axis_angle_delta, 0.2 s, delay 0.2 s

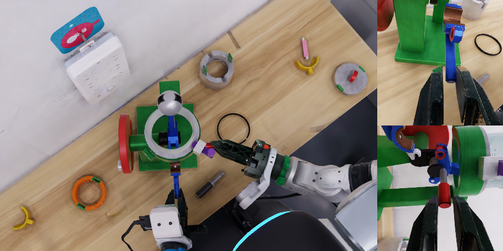R 218 -74 151, 83 56 1, 4 -7 100, 11. L 195 37 91, 70 -57 -43, -55 -82 19, 10. Camera 127 59 1050, 17 -12 -98, -60 -80 0

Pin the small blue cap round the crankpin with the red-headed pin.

right position: 0.2 1.2 -0.1; rotation: -0.62 -0.17 0.77 1.0; gripper: 0.0
left position: 0.0 0.0 0.0; rotation: 0.34 0.90 0.26 0.1; gripper: 0.0
